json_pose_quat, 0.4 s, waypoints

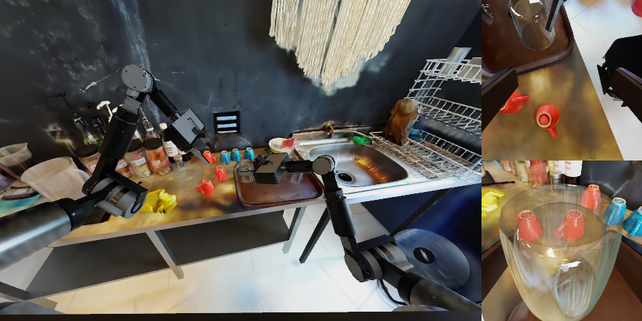R 649 -27 151, 47 78 -43, 86 -51 0, 62. L 617 112 245, -10 -56 -82, -99 17 0, 74. Base. Head 0 38. Camera 129 0 595, 79 0 -61, -1 -100 0
{"right": {"position": [0.649, -0.027, 0.151], "rotation": [0.264, -0.735, -0.416, -0.466], "gripper": 0.062}, "left": {"position": [0.617, 0.112, 0.245], "rotation": [0.231, 0.614, -0.730, 0.191], "gripper": 0.074}, "base": [0.000, 0.000, 0.000], "head": [0.000, 0.661]}

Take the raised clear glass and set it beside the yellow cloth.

{"right": {"position": [0.618, 0.060, 0.160], "rotation": [0.331, -0.664, -0.522, -0.420], "gripper": 0.022}, "left": {"rotation": [0.231, 0.614, -0.730, 0.192]}, "head": [0.000, 0.660]}
